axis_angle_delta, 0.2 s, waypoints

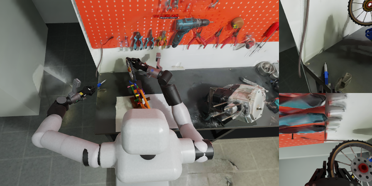R 585 61 280, 57 82 -8, -10 -3 -99, 19. L 541 348 36, 67 -63 -41, -69 -73 -1, 20. Camera -117 42 1152, 47 -3 -88, -5 -100 1

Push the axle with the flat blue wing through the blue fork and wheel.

right position: 0.1 0.0 -0.6; rotation: -0.70 0.71 -0.02 0.9; gripper: 0.0
left position: 0.0 0.0 0.0; rotation: 0.30 0.28 0.91 0.1; gripper: 2.1
